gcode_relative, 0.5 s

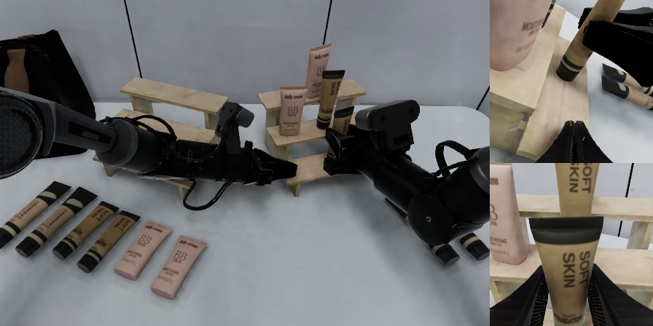R 467 -177 103, 91 38 -17, 39 -92 0, 28. L 434 -95 54, 18 -94 -28, -83 -30 47, 0. Camera 29 -13 439, 74 -2 -68, -1 -100 1

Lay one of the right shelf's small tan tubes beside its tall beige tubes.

T1 G91 G1 X-29.7 Y-17.5 Z8.0 A-9.1 B16.5 C-3.3 S0.0
T2 G91 G1 X-0.6 Y0.0 Z0.2
